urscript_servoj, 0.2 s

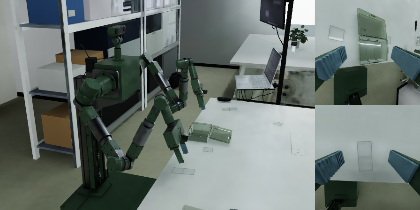R joints 146 -63 -96 -103 37 132 14, 583 -410 90, 37 1 -93, 4 -100 0, 86. L joints -130 -103 126 -122 -22 124 -66, 567 96 151, 38 -43 -82, 2 -88 47, 86. Torso joints 571. Base. Camera 898 -1710 822, -30 89 -34, 95 32 0
servoj([2.5459, -1.0927, -1.6799, -1.7982, 0.6493, 2.2975, 0.2458]) # right
rq_move(0) # right
servoj([-2.2671, -1.8023, 2.1974, -2.1354, -0.3853, 2.1671, -1.1435]) # left
rq_move(0) # left
set_torso([0.571])
set_base([0.000, 0.000, 0.0000])

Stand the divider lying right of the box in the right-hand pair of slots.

servoj([2.6354, -1.0453, -1.8317, -1.6505, 0.7810, 2.2958, 0.3178]) # right
rq_move(21) # right
set_base([0.000, 0.000, 0.0003])
